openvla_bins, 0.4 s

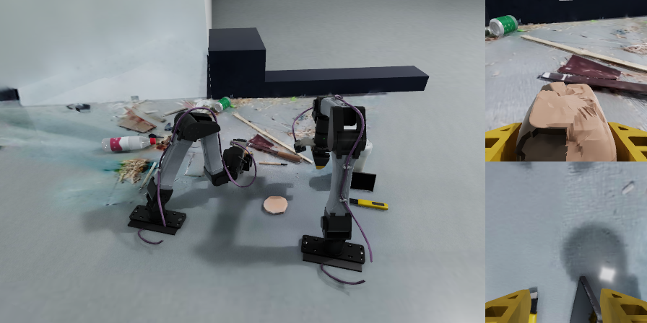R 291 7 1209, -3 87 50, 8 -49 87, 44. L -2 -35 1359, 24 -46 85, 97 14 -19, 52. Camera 850, -1 -80 -60

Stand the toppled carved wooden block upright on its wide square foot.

128 128 128 128 128 128 123 128 128 128 128 128 128 87
